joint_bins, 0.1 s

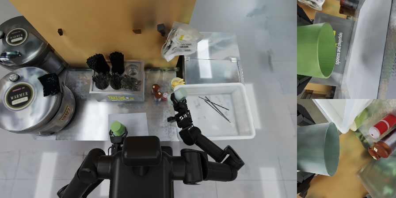R joints 9 -59 30 -129 103 24 32, 447 -226 253, 97 14 -21, 2 79 61, 88. L joints 47 35 -27 -117 -163 30 -37, 235 192 122, 98 2 -21, -6 98 -20, 91. Camera 69 -36 1334, 30 1 -95, 1 -100 -1

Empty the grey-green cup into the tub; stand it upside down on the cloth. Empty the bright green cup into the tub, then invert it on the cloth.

114 127 147 123 140 113 131 154 128 128 128 128 128 128 128 153
